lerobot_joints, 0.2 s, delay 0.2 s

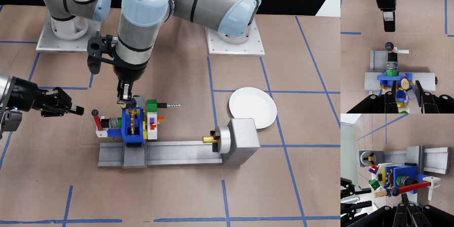R joints 72 -79 106 -92 -40 -33, 533 -197 207, -3 82 -58, 2 -58 -82, 0. L joints -116 -108 -87 -68 77 62, 499 -80 234, 1 -26 -97, -100 -3 0, 32. Camera 869 17 792, -49 6 -87, 2 100 5
{"right_j1.pos": 71.5, "right_j2.pos": -78.5, "right_j3.pos": 106.3, "right_j4.pos": -92.2, "right_j5.pos": -40.0, "right_j6.pos": -33.2, "right_grip.pos": 0, "left_j1.pos": -115.7, "left_j2.pos": -108.3, "left_j3.pos": -86.8, "left_j4.pos": -67.7, "left_j5.pos": 77.1, "left_j6.pos": 61.7, "left_grip.pos": 37}

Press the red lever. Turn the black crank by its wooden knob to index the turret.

{"right_j1.pos": 73.2, "right_j2.pos": -78.7, "right_j3.pos": 107.1, "right_j4.pos": -94.6, "right_j5.pos": -39.2, "right_j6.pos": -30.9, "right_grip.pos": 0, "left_j1.pos": -115.6, "left_j2.pos": -109.2, "left_j3.pos": -89.3, "left_j4.pos": -64.5, "left_j5.pos": 77.1, "left_j6.pos": 61.8, "left_grip.pos": 36}
